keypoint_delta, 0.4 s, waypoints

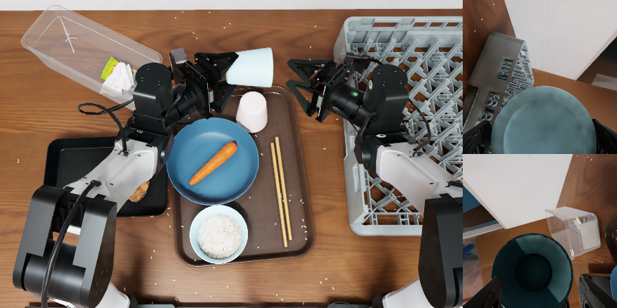R 112 683 401, -78 18 60, 1 96 -29, 50. L -7 679 410, 75 19 63, 0 -96 28, 61. Camera 889, -1 94 33, 100 1 0

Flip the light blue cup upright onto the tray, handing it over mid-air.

R500501501501494501501503499 L500500500500539488500461511
